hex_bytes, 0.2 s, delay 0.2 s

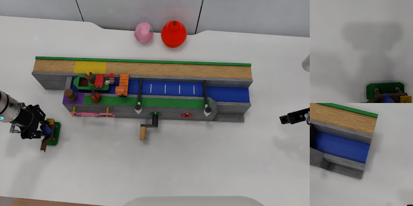R 329 601 209, -6 98 20, 96 0 28, 39. L -303 696 211, 16 99 0, 5 -1 100, 26. Camera 771, 0 93 38, 100 0 0

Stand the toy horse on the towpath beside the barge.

8008008008008008005AA8057FF80F8008008009A4
